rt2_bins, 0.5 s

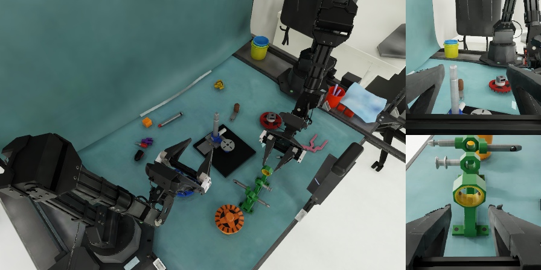R -162 -16 68, -18 95 -26, 98 19 1, 35. L -29 174 219, 24 -96 17, -97 -24 0, 62. Camera -332 450 824, 43 -42 -80, -69 -72 0

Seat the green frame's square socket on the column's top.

0 126 138 117 128 128 128 122 128 128 128 128 128 128 14
